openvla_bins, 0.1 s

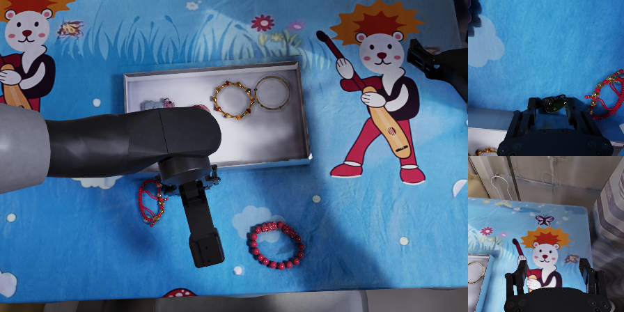R 287 -156 769, -10 -62 77, 99 -15 1, 72. L -67 51 916, -1 24 97, -97 23 -7, 39. Camera 906, 0 -29 -96

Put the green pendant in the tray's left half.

128 128 128 128 128 128 255 128 127 123 128 128 127 110
